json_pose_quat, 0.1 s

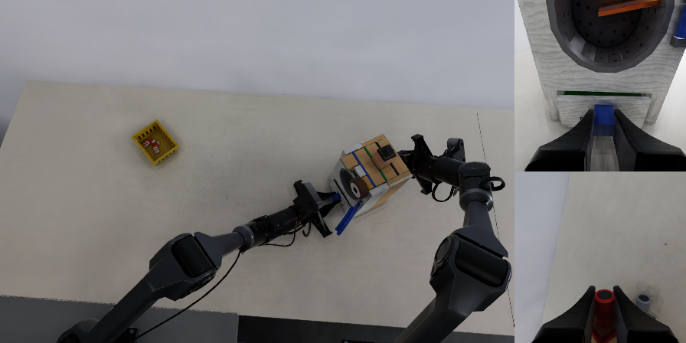R 506 -407 81, 60 36 -71, -61 -37 -71, 17. L 395 -227 28, 49 -84 -24, -87 -50 0, 18. Camera 71 -36 966, 39 2 -92, 6 -100 0
{"right": {"position": [0.506, -0.407, 0.081], "rotation": [0.332, -0.805, 0.454, -0.189], "gripper": 0.017}, "left": {"position": [0.395, -0.227, 0.028], "rotation": [0.307, 0.684, -0.393, 0.532], "gripper": 0.018}}

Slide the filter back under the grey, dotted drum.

{"right": {"gripper": 0.000}, "left": {"position": [0.397, -0.234, 0.028], "rotation": [0.310, 0.681, -0.397, 0.531], "gripper": 0.000}}
